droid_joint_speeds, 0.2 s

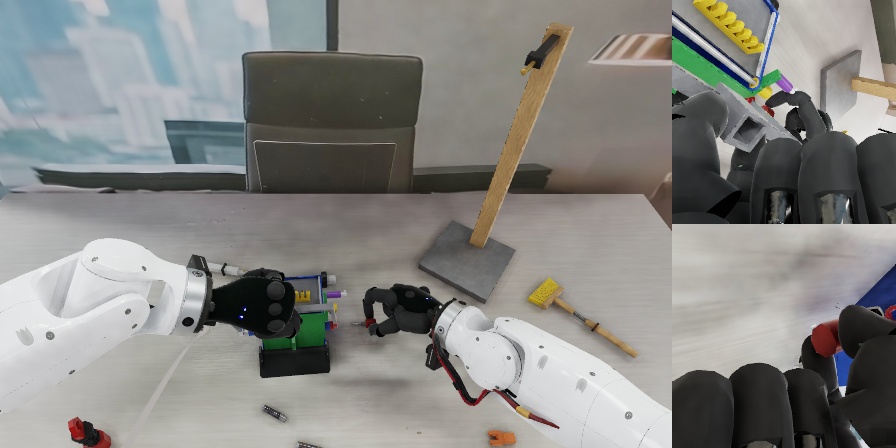R joints -64 -53 29 -69 -16 -16 -8, 472 -83 36, -16 85 -49, -98 -6 20, 13, tips -11 -137 188, -5 -154 187, -19 -117 104, -8 -115 99, 5 -116 88. L joints 57 -38 -33 -103 123 -32 32, 427 67 145, 43 -5 -90, 6 -99 8, 17, tips -13 143 197, -11 163 190, -13 122 113, 1 121 103, 13 122 90. Camera 90 -16 695, 69 -1 -73, -2 -100 0

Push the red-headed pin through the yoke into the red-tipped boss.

[0.00, 0.00, 0.00, 0.00, 0.00, 0.00, 0.00, 1.00, 0.000, 0.000, 0.000, 0.000, 0.000, 0.000, 0.000, 0.000, 0.000, 0.000, 0.000, 0.000, 0.000, 0.000, 0.000, 0.02, 0.04, 0.02, 0.16, 0.07, 0.24, 0.27, 1.00, 0.000, 0.000, 0.000, 0.000, 0.000, 0.000, 0.000, 0.000, 0.000, 0.000, 0.000, 0.000, 0.000, 0.000, 0.000]
